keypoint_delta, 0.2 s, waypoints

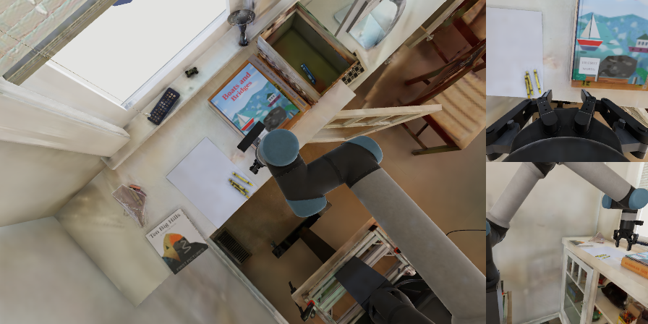R 67 727 64, -2 100 2, 64 0 77, 64. Camera 1227, 0 100 6, 100 0 0

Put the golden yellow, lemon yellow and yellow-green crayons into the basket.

R447527407505500503497500498
